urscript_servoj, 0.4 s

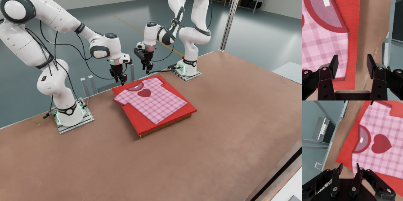R joints 61 -24 31 -162 28 142 -42, -9 -151 166, -9 9 -99, 94 34 -6, 53. L joints -64 -13 -31 -153 -20 146 14, -42 87 166, -8 -12 -99, -99 7 8, 53. Camera 962 -546 878, -63 43 -65, 56 83 0
servoj([1.0632, -0.4249, 0.5475, -2.8217, 0.4937, 2.4775, -0.7305]) # right
rq_move(102) # right
servoj([-1.1186, -0.2293, -0.5342, -2.6669, -0.3494, 2.5461, 0.2484]) # left
rq_move(101) # left

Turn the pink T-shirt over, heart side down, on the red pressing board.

servoj([1.0720, -0.4077, 0.5427, -2.8116, 0.5204, 2.4921, -0.7552]) # right
rq_move(101) # right
servoj([-1.1205, -0.2162, -0.5337, -2.6569, -0.3448, 2.5585, 0.2701]) # left
rq_move(99) # left
